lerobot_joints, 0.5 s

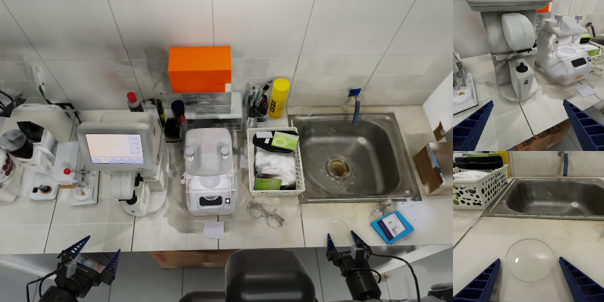R joints -26 -90 99 -120 76 71 59, 308 -371 10, 96 10 -27, 10 -99 0, 85. L joints 85 58 48 -125 10 -42 30, 242 405 209, 88 -40 -25, -40 -91 2, 103. Camera 11 52 1196, 48 -2 -88, -2 -100 1
{"right_j1.pos": -25.9, "right_j2.pos": -90.1, "right_j3.pos": 99.4, "right_j4.pos": -119.7, "right_j5.pos": 76.2, "right_j6.pos": 70.6, "right_j7.pos": 59.2, "right_grip.pos": 82, "left_j1.pos": 85.2, "left_j2.pos": 57.8, "left_j3.pos": 48.0, "left_j4.pos": -124.6, "left_j5.pos": 9.7, "left_j6.pos": -42.3, "left_j7.pos": 30.4, "left_grip.pos": 100}

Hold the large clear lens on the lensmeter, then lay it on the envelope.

{"right_j1.pos": -25.7, "right_j2.pos": -88.3, "right_j3.pos": 99.4, "right_j4.pos": -117.7, "right_j5.pos": 76.1, "right_j6.pos": 70.9, "right_j7.pos": 59.5, "right_grip.pos": 82, "left_j1.pos": 85.2, "left_j2.pos": 57.8, "left_j3.pos": 48.0, "left_j4.pos": -124.6, "left_j5.pos": 9.7, "left_j6.pos": -42.3, "left_j7.pos": 30.4, "left_grip.pos": 100}
